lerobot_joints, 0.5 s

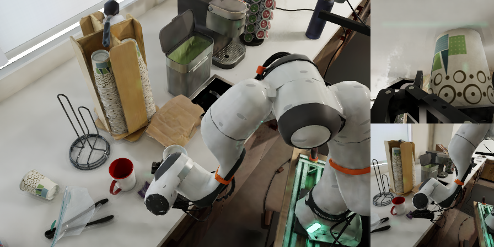R joints 15 28 5 -124 -67 120 147, 530 15 55, 19 -74 -65, 97 25 0, 88. Camera 278 530 1026, 23 -57 -79, -93 -38 0
{"j1.pos": 15.0, "j2.pos": 28.0, "j3.pos": 4.5, "j4.pos": -124.3, "j5.pos": -66.9, "j6.pos": 120.4, "j7.pos": 147.3, "grip.pos": 100}

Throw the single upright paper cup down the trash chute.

{"j1.pos": 15.7, "j2.pos": 27.7, "j3.pos": 4.0, "j4.pos": -124.5, "j5.pos": -66.8, "j6.pos": 120.4, "j7.pos": 147.3, "grip.pos": 100}
